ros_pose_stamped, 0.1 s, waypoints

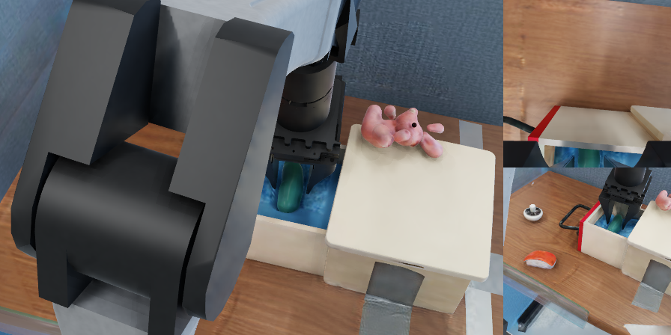R 373 -49 61, 22 2 -97, 7 -100 0, 33. Camera -11 -97 610, 58 14 -81, 23 -97 0
pose: {position: {x: 0.3731, y: -0.0494, z: 0.0605}, orientation: {x: -0.993, y: -0.034, z: -0.113, w: 0.004}}
gripper: {position: 0.0334}

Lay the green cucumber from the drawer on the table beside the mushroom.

pose: {position: {x: 0.3651, y: -0.0483, z: 0.0389}, orientation: {x: -0.995, y: -0.033, z: -0.098, w: 0.007}}
gripper: {position: 0.0154}
